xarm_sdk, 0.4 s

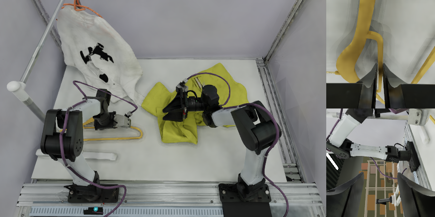R 278 13 196, -4 100 -1, -2 -1 -100, 55. L 301 315 18, 9 0 -100, -100 -5 -9, 6. Camera -159 17 969, 51 1 -86, 0 -100 -1
right.set_servo_cartesian([277.5, 12.7, 195.5, -90.4, 1.3, 2.5])
right.set_gripper_position(542)
left.set_servo_cartesian([300.5, 315.2, 17.5, -175.1, -0.3, -87.4])
left.set_gripper_position(61)

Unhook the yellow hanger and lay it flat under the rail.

right.set_gripper_position(549)
left.set_servo_cartesian([295.2, 316.2, 16.6, -176.2, 0.1, -87.5])
left.set_gripper_position(0)
